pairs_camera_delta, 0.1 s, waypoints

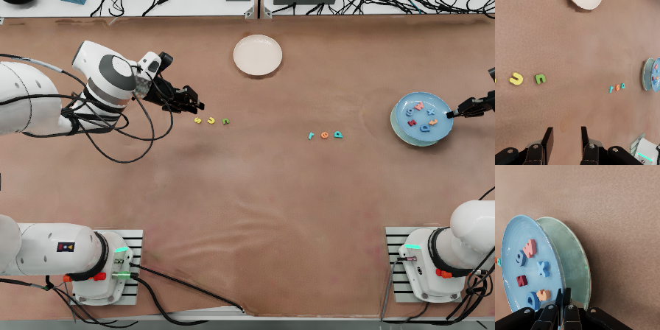R 731 -179 1061, -66 24 71, 75 21 63, 5. L -159 -180 940, 70 22 68, 72 -23 -66, 35. Camera 1027, -1 -32 -95

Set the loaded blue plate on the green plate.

R: position x=-1 y=+2 z=+10 rotation rx=+0.1 ry=+0.2 rz=+0.3 grip=-5 | L: position x=+0 y=+0 z=+1 rotation rx=+0.0 ry=+0.0 rz=+0.0 grip=+1
